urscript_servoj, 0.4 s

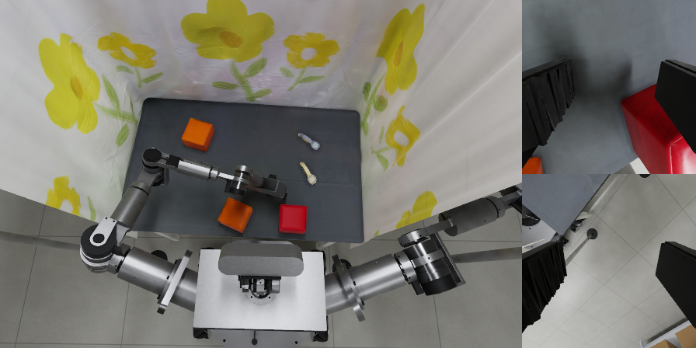R joints -84 14 158 -108 121 147 14, 287 -515 387, -1 1 -100, 67 -74 -1, 72. L joints 11 87 -9 -87 -65 59 -85, 286 -50 53, -2 -39 -92, -31 -87 38, 60. Camera -27 -3 1301, 30 1 -95, 3 -100 0
servoj([-1.4629, 0.2482, 2.7527, -1.8861, 2.1188, 2.5741, 0.2477]) # right
rq_move(1) # right
servoj([0.1970, 1.5140, -0.1560, -1.5168, -1.1346, 1.0381, -1.4897]) # left
rq_move(42) # left

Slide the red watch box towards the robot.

servoj([0.2278, 1.4426, -0.1546, -1.6265, -1.0858, 1.0381, -1.3935]) # left
rq_move(47) # left
